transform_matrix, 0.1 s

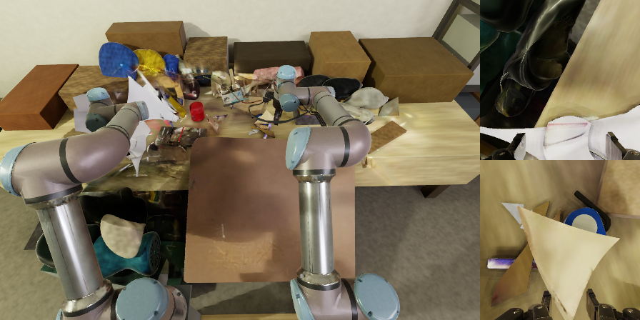R 852 -156 65, 15 1 -99, 94 -32 14, 42. L 678 602 52, -6 -1 -100, 89 46 -6, 88. Camera -108 36 922, 63 1 -78, -1 -100 -2
right matrix: 0.312 0.938 0.150 0.852 0.948 -0.317 0.011 -0.156 0.058 0.138 -0.989 0.065; gripper: 0.042
left matrix: -0.456 0.888 -0.060 0.678 0.890 0.456 -0.008 0.602 0.021 -0.057 -0.998 0.052; gripper: 0.088

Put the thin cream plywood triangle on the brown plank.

right matrix: 0.308 0.939 0.154 0.852 0.949 -0.314 0.011 -0.155 0.059 0.143 -0.988 0.070; gripper: 0.002
